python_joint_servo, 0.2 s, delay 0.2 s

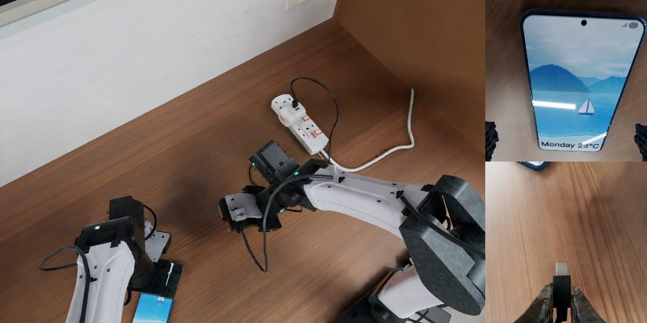R joints 9 97 52 -25 -39 -59, 313 -90 66, 15 66 -74, 97 -25 -3, 11. L joints -22 116 85 -71 -4 21, 311 136 56, -17 12 -98, -68 -73 2, 89. Camera 159 9 764, 36 -25 -90, -56 -83 1
right.servo_j([0.153, 1.701, 0.900, -0.440, -0.679, -1.028])
right.gripper.move(0.011)
left.servo_j([-0.384, 2.028, 1.486, -1.239, -0.066, 0.372])
left.gripper.move(0.089)

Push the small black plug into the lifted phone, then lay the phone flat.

right.servo_j([0.144, 1.694, 0.913, -0.441, -0.716, -1.052])
right.gripper.move(0.000)
left.servo_j([-0.389, 2.050, 1.509, -1.245, -0.076, 0.384])
